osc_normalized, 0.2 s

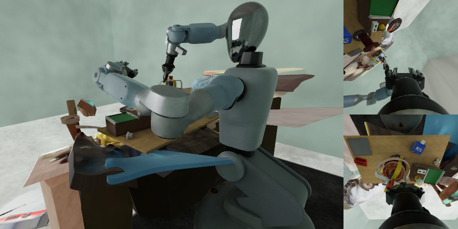R 527 0 896, 38 0 -93, 0 100 0, 0. L 495 270 1000, 56 -83 9, 64 50 58, 51. Camera -327 901 1052, 63 -72 -29, -75 -66 -1

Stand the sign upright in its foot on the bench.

[0.062, -0.021, 0.003, 0.004, 0.002, 0.000, 1.00, 0.000, 0.000, 0.000, 0.000, 0.000, 0.000, 0.02]
